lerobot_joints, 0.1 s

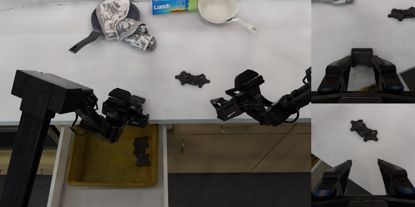R joints 5 41 34 -37 -39 10, 454 -186 67, 67 41 -62, 53 -84 1, 58. L joints -24 51 28 -5 -50 3, 463 94 28, 80 -30 -52, -37 -93 -2, 39. Camera -15 15 845, 50 1 -87, -1 -100 -2
{"right_j1.pos": 5.0, "right_j2.pos": 40.6, "right_j3.pos": 34.4, "right_j4.pos": -37.2, "right_j5.pos": -39.2, "right_j6.pos": 10.4, "right_grip.pos": 87, "left_j1.pos": -23.6, "left_j2.pos": 51.2, "left_j3.pos": 27.6, "left_j4.pos": -4.6, "left_j5.pos": -49.7, "left_j6.pos": 2.9, "left_grip.pos": 59}

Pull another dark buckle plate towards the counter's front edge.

{"right_j1.pos": 5.0, "right_j2.pos": 40.6, "right_j3.pos": 34.4, "right_j4.pos": -37.2, "right_j5.pos": -39.2, "right_j6.pos": 10.4, "right_grip.pos": 89, "left_j1.pos": -22.1, "left_j2.pos": 51.7, "left_j3.pos": 29.4, "left_j4.pos": -3.4, "left_j5.pos": -50.9, "left_j6.pos": 3.7, "left_grip.pos": 43}
